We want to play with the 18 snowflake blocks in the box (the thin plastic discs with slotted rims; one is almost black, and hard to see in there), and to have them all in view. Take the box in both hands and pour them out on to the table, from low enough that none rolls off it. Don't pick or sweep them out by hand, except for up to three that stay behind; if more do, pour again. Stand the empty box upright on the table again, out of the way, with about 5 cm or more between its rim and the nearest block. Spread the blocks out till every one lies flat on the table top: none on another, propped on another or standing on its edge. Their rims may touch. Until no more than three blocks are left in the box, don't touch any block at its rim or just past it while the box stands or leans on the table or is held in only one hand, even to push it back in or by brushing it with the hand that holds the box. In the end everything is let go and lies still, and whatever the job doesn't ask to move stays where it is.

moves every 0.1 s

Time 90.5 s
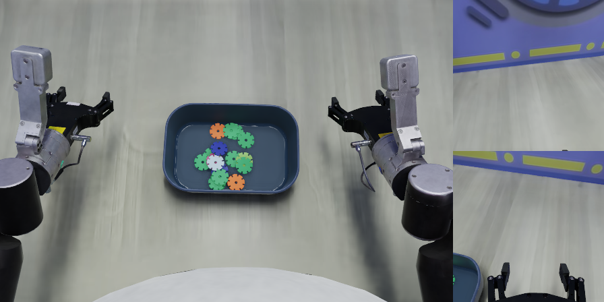C572 R554683331489559580599497516070e581673208 L437682332509558581599501488070e410670210

R493502500496498499482 L510502500496502501483
R486503499492496499482 L521504499492505501483
R479502501489494499489 L531503501489508501489
R477503502487493499500 L535505501487509502500e467479550
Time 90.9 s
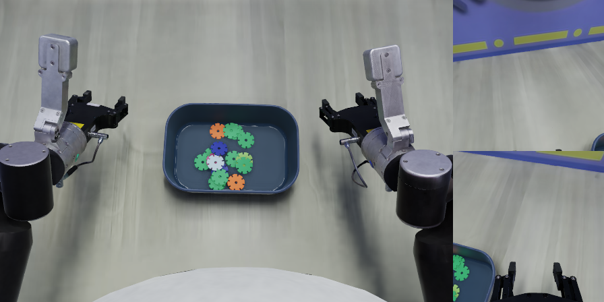C572 R547685330484567572598500522053e584672216 L447685331516569571598498480053e409669219

R489504501490494496500e547471539 L518502503492506504500
R490505501488493495500e542466545 L517503503491506504500e478478538
R488505502486493495500 L527506500487509503500e480472548
R487502504486492495500 L523505503486510505500
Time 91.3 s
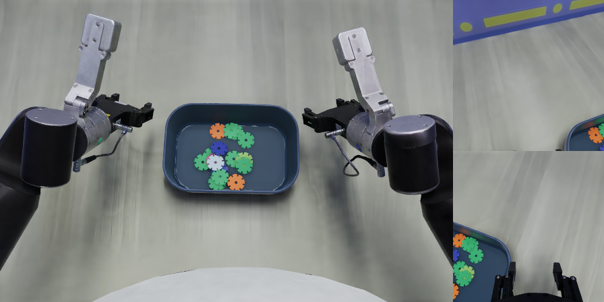C572 R540689328479581554595503532053e598660233 L458688330520581555595497469053e400659237

R485501505487492496500e516462549 L522504504486510504500
R490502506487493496500 L521504504486509504500e494464548
R492502506487493496500 L516504504487509504500
R496499506493496498500e507469527 L506501505493505503500
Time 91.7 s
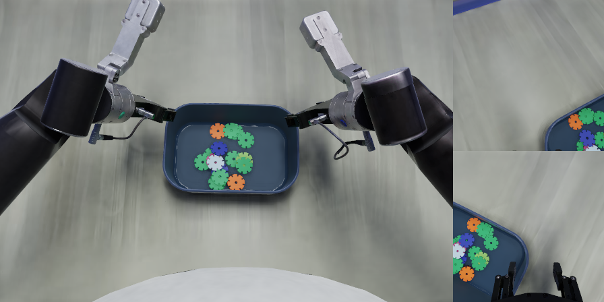C572 R533691328477591534591507541053e602646250 L466690330523591535590493458053e398647255

R499500506493496497500e505467525 L506502504493505503500
R496504501489494497500 L510507500489507503500e499460531
R497500505493495498500 L506503503492506503500e499463527
R497500505494496498500 L501501505493505503500
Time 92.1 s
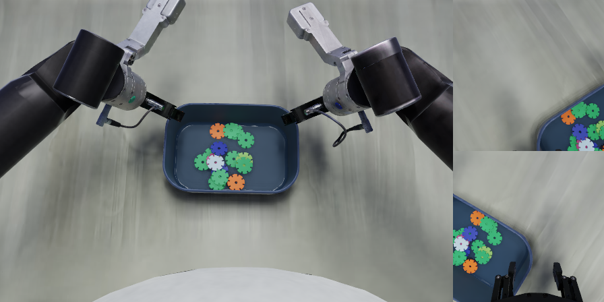C572 R532693328477595521588511546053e602634260 L470693330523595520586489451053e399634265

R498503502491496498500 L503503502491505502500
R498502503492495498500e494458524 L502503503492505503500
R500499505496497498500 L501501503495504502500
R501499505495497498500 L500502503494504503500
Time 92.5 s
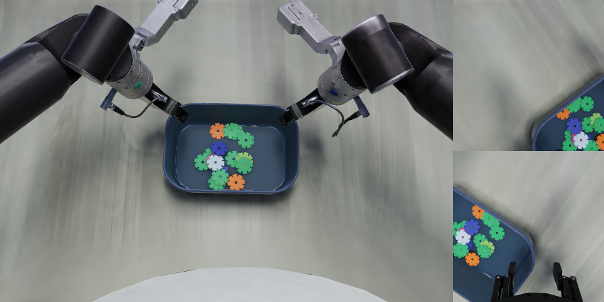C572 R530695328478597508585516550053e599621267 L472694329523597507583484447053e402620273

R498504501490495499500 L501505501491506503500
R501503504491494497500e476453524 L499504503492507503500
R503498507497497497500 L497501505497503503500
R503496506 L497499504e507489504
